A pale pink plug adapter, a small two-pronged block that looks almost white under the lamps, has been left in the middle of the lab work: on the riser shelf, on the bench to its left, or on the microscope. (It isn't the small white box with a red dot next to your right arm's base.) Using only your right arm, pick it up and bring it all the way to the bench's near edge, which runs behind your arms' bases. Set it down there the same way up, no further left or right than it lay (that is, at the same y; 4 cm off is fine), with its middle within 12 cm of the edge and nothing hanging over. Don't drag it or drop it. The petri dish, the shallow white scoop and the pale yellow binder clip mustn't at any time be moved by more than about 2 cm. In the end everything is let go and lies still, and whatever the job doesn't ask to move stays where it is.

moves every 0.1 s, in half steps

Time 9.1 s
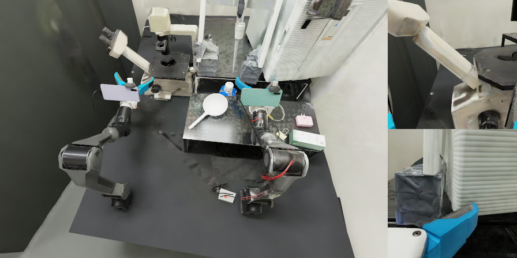C560 R578671424512504599599499488157 L434679437503506600600509496157

R502494479494504500460
R505488459487508501460
R509484437480510501460
R512480425476508501477
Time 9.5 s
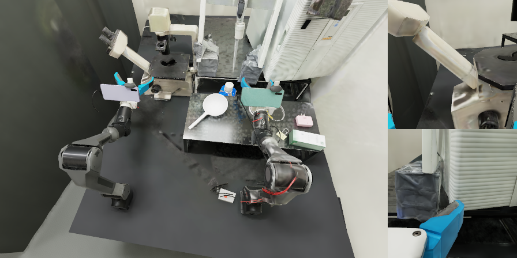C560 R579670417515512598599499485106 L434679437503506600600509496157

R520484420471508502490
R524492419468506500500
R540488423469508497500
R551480423472510496500
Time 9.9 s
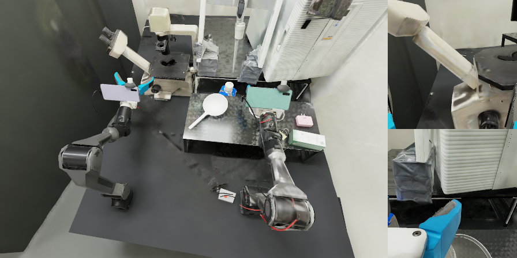C560 R583670404519530594598497481100 L434679437503506600600509496157

R541480443481508495500
R544478446481508493500
R552478443479510492500
R557476440478510490500
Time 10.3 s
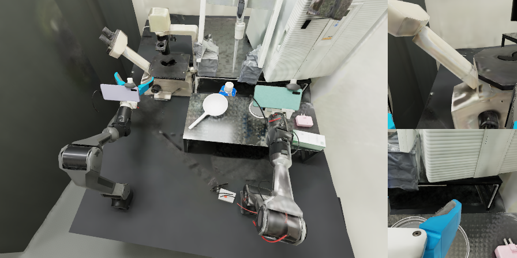C560 R591669395525541588597491476100 L434679437503506600600509496157

R558476437478510491500
R557476436476510495500
R555478435475510497500
R554480433475510497500
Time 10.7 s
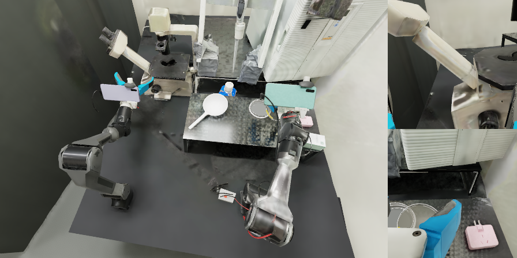C560 R601666384532553579595485472100 L434679437503506600600509496157

R554484433475508499500
R553490435474506501500
R552498436473502503500
R550506438473500504500
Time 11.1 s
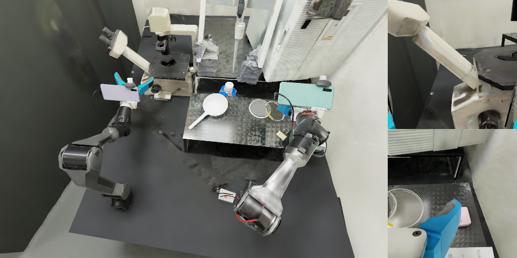C560 R611665373535563569593482469100 L434679437503506600600509496157

R544510442474498505500
R528506459483496504500
R521506467489496502500
R517506472492494503500
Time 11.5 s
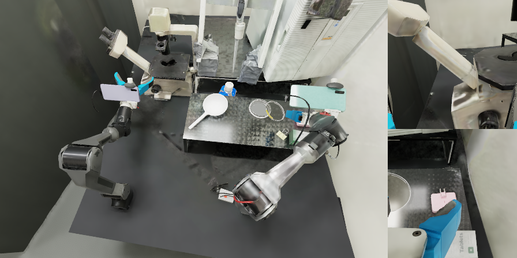C560 R617666365533571563594481471100 L434679437503506600600509496157

R518506475493494502500
R517504479495494502500
R513500483496494500500
R509498486
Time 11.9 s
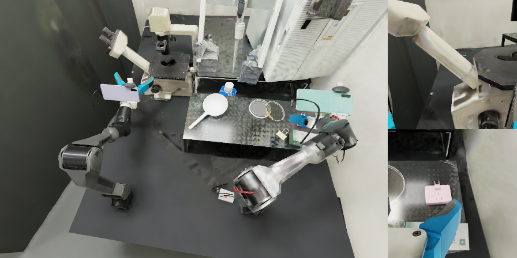C560 R621668361531573561595482473100 L434679437503506600600509496157

R506498490497496501500
R506498490
R506498490497496501500
R505498491
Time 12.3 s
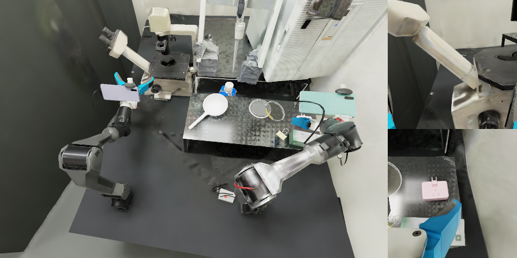C560 R622668359531574560595482474100 L434679437503506600600509496157

R503496497
R500496500
R497494503
R497494503
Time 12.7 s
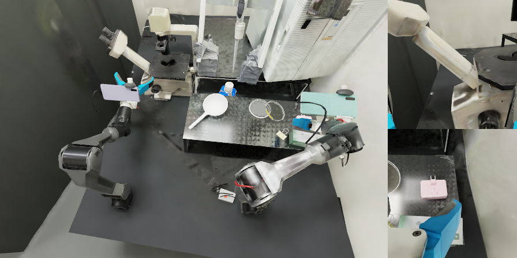C560 R623669358530574560595482474100 L434679437503506600600509496157

R497494503
R497494503
R497494503
R499496502
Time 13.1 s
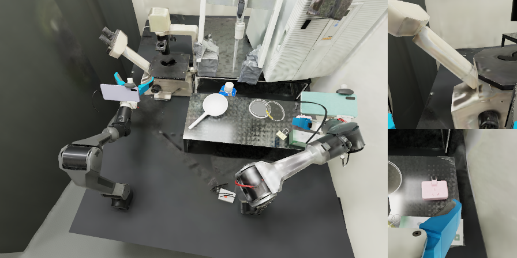C560 R622668359530574560595482475100 L434679437503506600600509496157

hold
hold
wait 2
R511516517500496506500
R522532532498490510500
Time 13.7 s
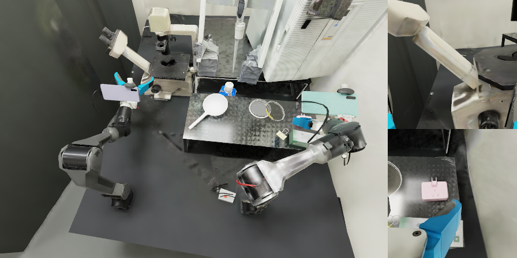C560 R623669360528575560596484476100 L434679437503506600600509496157

R530550546499486515500
R530554550498484516500
R527548547499486515500
R521538540500486511500
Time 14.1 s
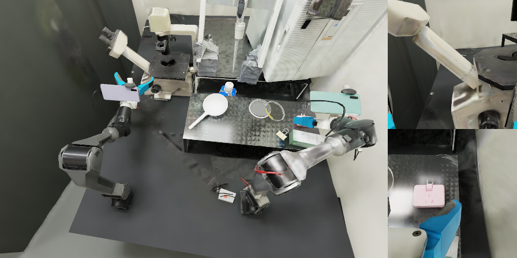C560 R629678366516578561598493484100 L434679437503506600600509496157

R512530535501488509500
R506524528501488509500
R501520524499490508500
R495514518500492506500
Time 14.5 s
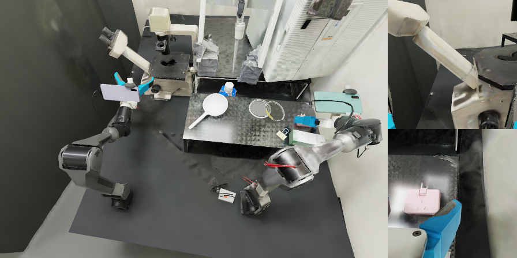C560 R632682370509578561599498488100 L434679437503506600600509496157

R494514515500494504500
R492512514
R492514514
R494516515499496502500
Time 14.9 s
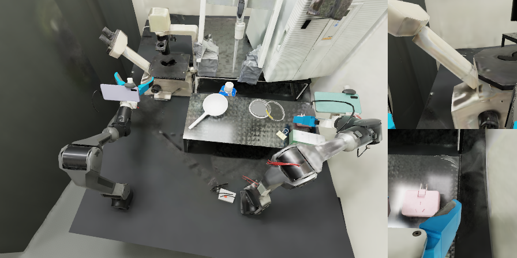C560 R632684371506578562600499490100 L434679437503506600600509496157

R497516514
R498514510
R499506508
R500502506
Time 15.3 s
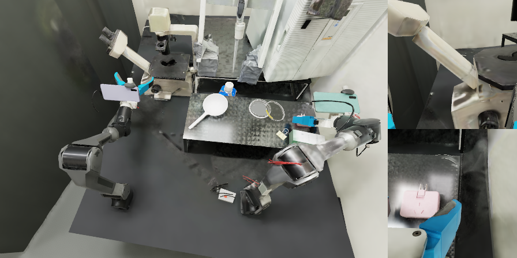C560 R632686372505579561600500491100 L434679437503506600600509496157

R498502506
R498502506
R498502506
R497502503
hold
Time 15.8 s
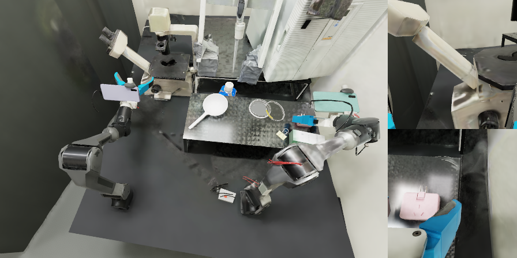C560 R632686373506579562600499492100 L434679437503506600600509496157

R498504499
hold
hold
hold
hold
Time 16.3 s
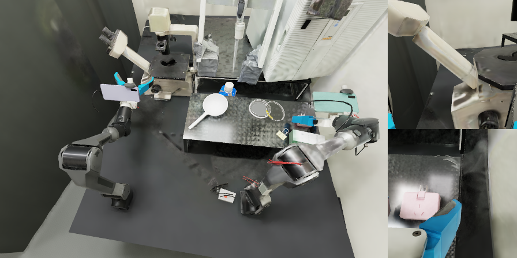C560 R631686373505579561600500491100 L434679437503506600600509496157

R500500500499500502460
R500500500499500502460
R500500500500500500460
R500498500500498500460
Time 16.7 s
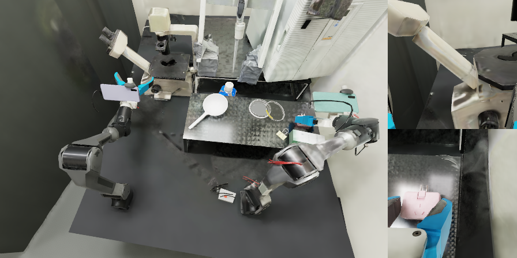C560 R631686373505579561600500491066 L434679437503506600600509496157

R500498500500498500460
R500498500500498500460
R498498499500498500460
R497482501501502498490
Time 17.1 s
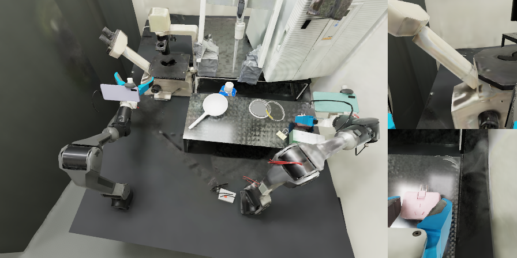C560 R631686373505579561600500492066 L434679437503506600600509496157

R497466501504504495490
R498430506506508490490
R498400506508512484490
R499414504506510485490
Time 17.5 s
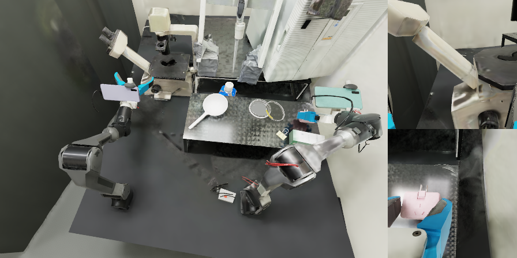C560 R632678374510577563599497487066 L434679437503506600600509496157

R498446499504506491490
R498478495
R498492493
R500492494
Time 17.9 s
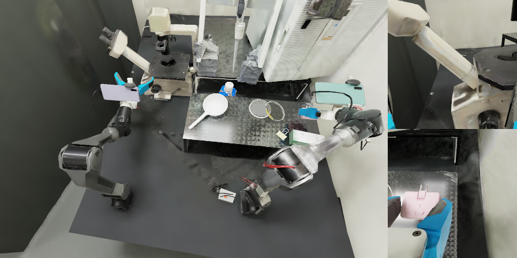C560 R631674375512576564599496486066 L434679437503506600600509496157

R502490494
R502490494
R503492497
R502494501
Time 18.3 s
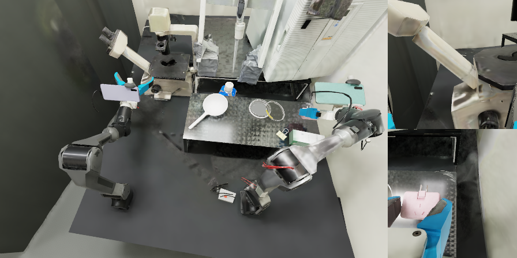C560 R631673374513576564599494486066 L434679437503506600600509496157

hold
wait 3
R510490485500512500490
R520480471499522504490
R529470451499536504490
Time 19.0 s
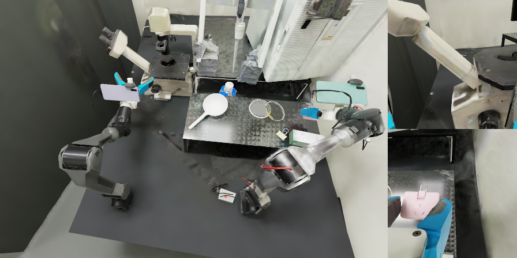C560 R632671372517576562598495480066 L434679437503506600600509496157

R540466436500544506490
R543470422500548506490
R545474416500550504490
R531486437499536504490
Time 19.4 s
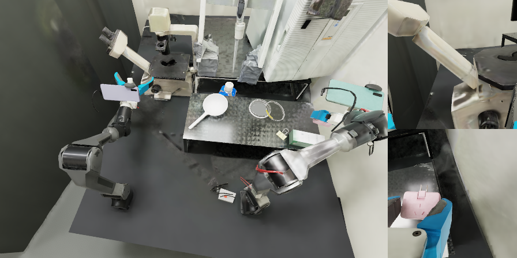C560 R638666361530577556590496456066 L434679437503506600600509496157

R529490436499534504490
R532494429500536504490
R527496435501532503490
R525500428499534502490
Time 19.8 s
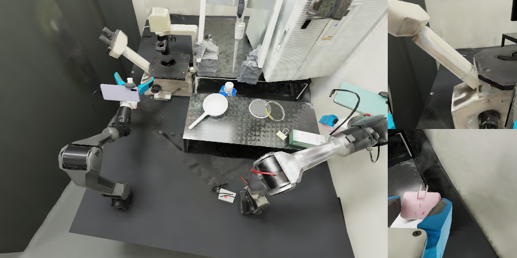C560 R642663352539577550581497441066 L434679437503506600600509496157

R524508421499536504490
R524512426499532504490
R524516419499534504490
R522518414499536504490
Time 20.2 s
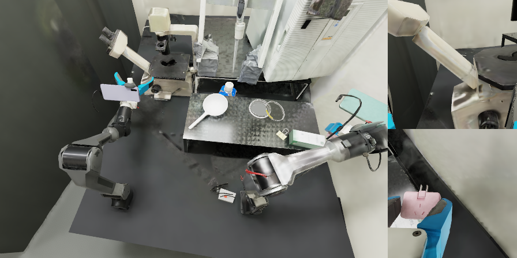C560 R644663341546578542569497428066 L434679437503506600600509496157

R520518420499534502490
R520522415499536502490
R518524413499536502490
R515526416499534502490
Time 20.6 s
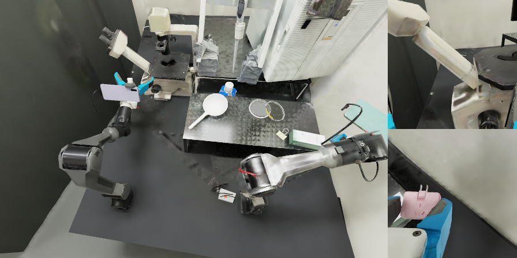C560 R645666328552579532555498417066 L434679437503506600600509496157

R512530413500534500490
R508534411500536500490
R508534413500536500490
R505538414500536500490
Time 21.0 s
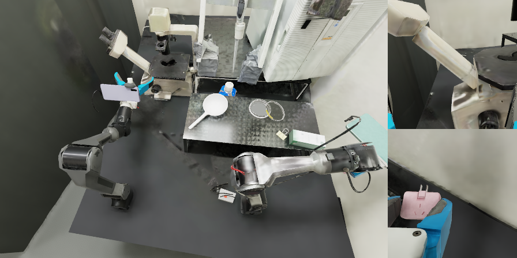C560 R645670315557579522539498408066 L434679437503506600600509496157

R501542413500536500490
R499546414498534499490
R494550414498534499490
R490550415498534499490
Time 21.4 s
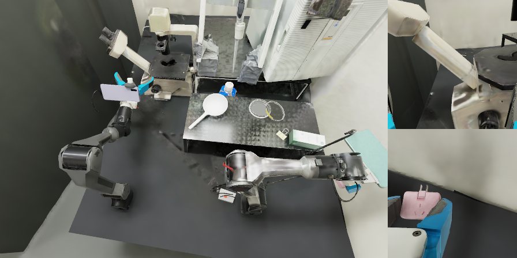C560 R643677303559580511522498402066 L434679437503506600600509496157

R488552414501534498490
R494538438501526498490
R491538441499524497490
R488542437499526497490
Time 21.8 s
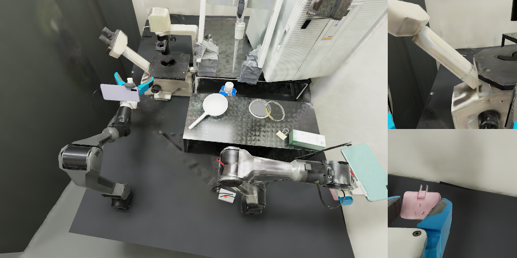C560 R640683294561579503507498400066 L434679437503506600600509496157

R480550424498532499490
R484540440498524499490
R482542442498526499490
R477544436498528499490
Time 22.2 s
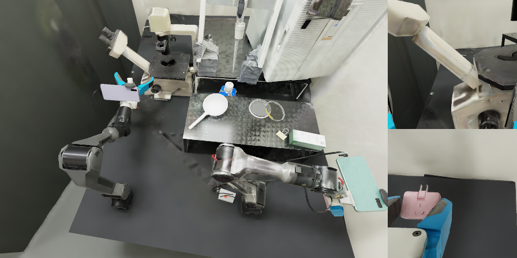C560 R636690286560579494493498400066 L434679437503506600600509496157

R471550429501532498490
R479540443498524499490
R476538446498524499490
R473540441498528499490
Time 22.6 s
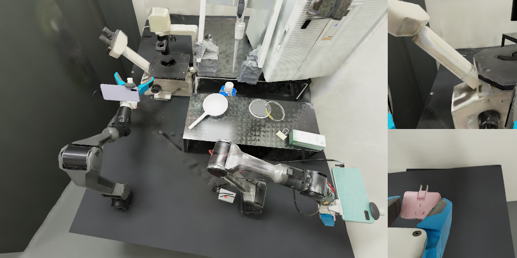C560 R631696278559579486479498402066 L434679437503506600600509496157

R466548431498532499490
R461554427498534499490
R460554427498534499490
R460550431498534499490
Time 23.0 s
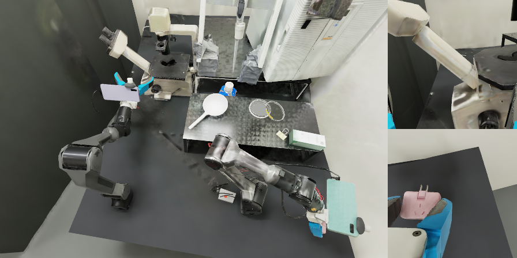C560 R625704268555580475462498408066 L434679437503506600600509496157

R460548431498534499490
R460548431498534499490
R461546434496532499490
R473532453496522499490
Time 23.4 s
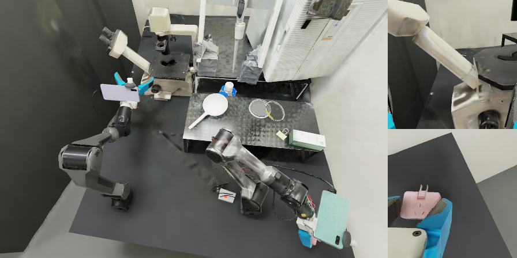C560 R619711259550580466446498416066 L434679437503506600600509496157

R477528459498520499490
R480524462498518499490
R479524464498516499490
R480526469497514501490
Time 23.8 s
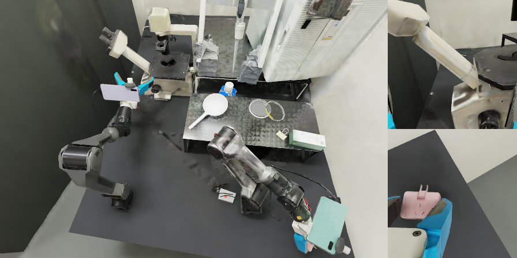C560 R616714254548579461438498421066 L434679437503506600600509496157

R482524474499512502490
R484520479499510502490
R486518480499508502490
R486520482499508502490
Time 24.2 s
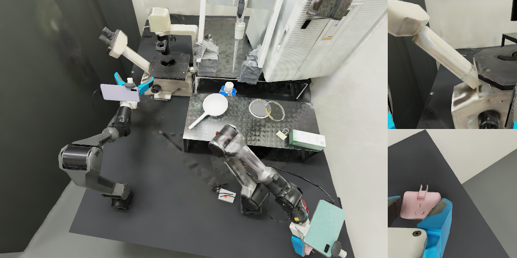C560 R614715251546578458434498425066 L434679437503506600600509496157

R486522482499508502490
R489524485501506503490
R489520489
R494516493
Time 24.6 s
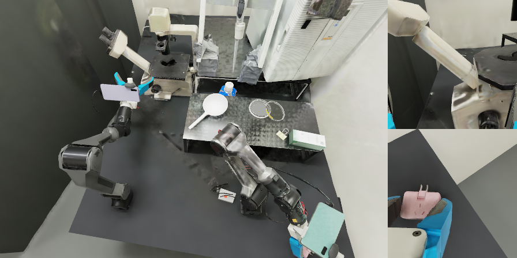C560 R613716249545578456432497427066 L434679437503506600600509496157

R497514497
R496514499
R498514499
R498512499
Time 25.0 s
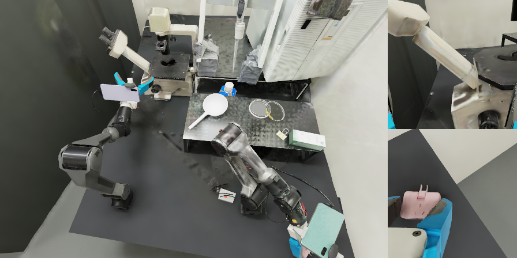C560 R612717249544578456432497427066 L434679437503506600600509496157

R498508499
hold
hold
hold
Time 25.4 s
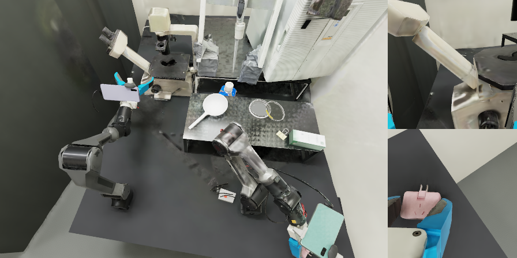C560 R612718249544578456432497427066 L434679437503506600600509496157

hold
R500506500
R500512500
R500514500
R500516500
